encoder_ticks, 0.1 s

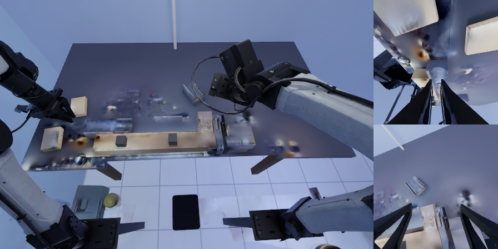R joints 30 93 76 -39 21 42, 389 -154 177, 63 -4 -77, -26 -95 -16, 91. L joints 21 124 107 -87 17 -61, 353 393 94, -13 -35 -93, 99 -12 -9, 18. Camera 26 12 612, 48 -4 -87, -5 -100 2
2388,3101,2910,1607,2282,2529,91,2283,3459,3260,1056,2236,1352,18

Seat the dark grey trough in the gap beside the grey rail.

2388,3101,2910,1607,2282,2529,92,2291,3464,3237,1076,2239,1319,18
